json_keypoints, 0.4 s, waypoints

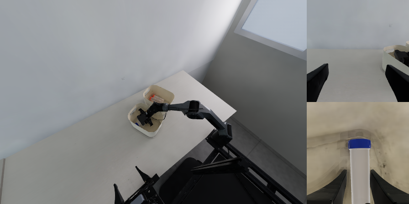R 470 32 22, 27 38 -88, 96 -2 29, 40. L 185 293 273, 99 -4 -11, -5 -100 -5, 99. Camera 115 205 840, 44 -37 -82, -64 -77 0
{"right": {"points": [437.8, -14.1, 128.1, 441.9, 32.0, 13.4, 499.0, 31.0, 30.6]}, "left": {"points": [65.4, 298.3, 285.6, 181.8, 233.8, 269.8, 187.3, 353.0, 275.8]}}

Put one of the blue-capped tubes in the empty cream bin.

{"right": {"points": [437.7, -13.9, 130.0, 441.8, 32.9, 15.6, 499.0, 31.9, 32.8]}}
